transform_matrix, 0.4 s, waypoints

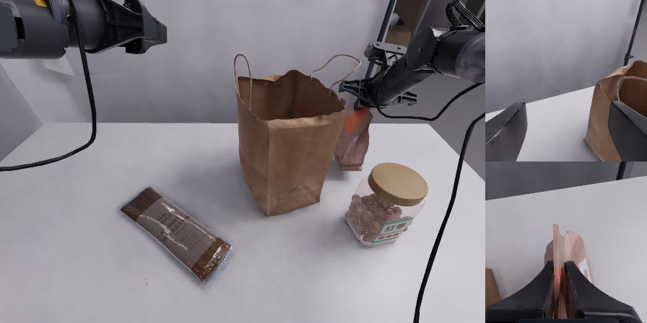R 542 -271 183, 63 7 -78, -10 -98 -17, 6. L 373 157 394, 87 -34 -35, -36 -93 1, 61. Camera 10 0 479, 74 3 -67, 3 -100 -2
right matrix: 0.773 -0.101 0.626 0.542 -0.184 -0.980 0.069 -0.271 0.607 -0.169 -0.777 0.183; gripper: 0.006
left matrix: 0.328 -0.357 0.874 0.373 -0.119 -0.934 -0.337 0.157 0.937 0.007 -0.349 0.394; gripper: 0.061

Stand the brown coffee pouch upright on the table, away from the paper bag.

right matrix: 0.701 -0.353 0.620 0.516 -0.374 -0.922 -0.103 -0.403 0.607 -0.160 -0.778 0.178; gripper: 0.000
left matrix: 0.330 -0.357 0.874 0.373 -0.120 -0.934 -0.337 0.157 0.936 0.006 -0.351 0.394; gripper: 0.062
